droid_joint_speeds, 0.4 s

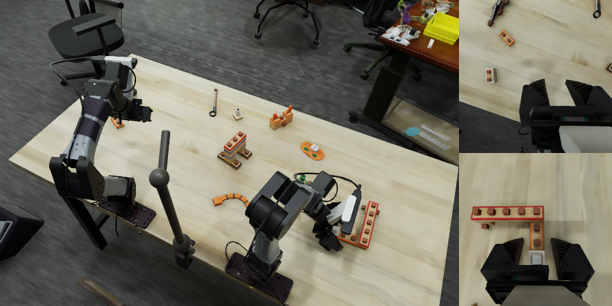R joints -14 85 32 -14 41 66, 242 -436 19, 13 -71 -69, -99 -6 -12, 64. L joints 19 56 68 -72 0 0, 219 325 215, 48 17 -86, 34 -94 0, 51. Camera -382 -345 1064, 56 29 -78, 47 -88 0

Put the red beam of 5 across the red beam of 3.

[0.00, 0.00, 0.00, -0.01, 0.00, -0.01, 0.74, 0.00, 0.00, 0.00, 0.00, 0.00, 0.00, 0.46]
